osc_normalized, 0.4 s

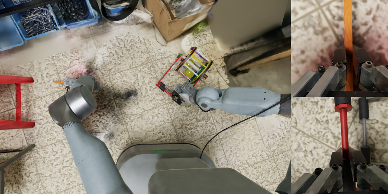R 340 -51 136, 6 28 -96, 75 -64 -14, 10. L 420 569 12, 8 50 -86, 99 -17 0, 10. Camera 293 200 1105, 5 -9 -100, -1 -100 9

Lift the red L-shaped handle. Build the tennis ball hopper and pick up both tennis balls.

[0.032, -0.041, 0.249, 0.184, 0.219, 0.013, 1.00, 0.000, 0.000, 0.000, 0.000, 0.000, 0.000, 1.00]
